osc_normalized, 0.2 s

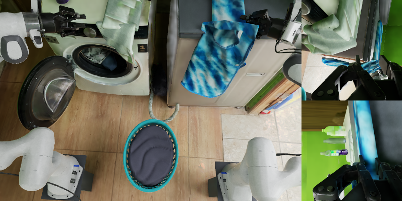R 565 -367 965, 53 81 -24, -12 -21 -97, 23. L 524 299 970, 43 -83 -34, 16 -30 94, 42. Camera -146 -19 1693, 41 2 -91, 5 -100 0

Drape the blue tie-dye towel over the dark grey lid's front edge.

[0.002, -0.002, 0.000, 0.002, 0.004, -0.005, 1.00, 0.000, 0.000, 0.000, 0.000, 0.000, 0.000, 0.05]
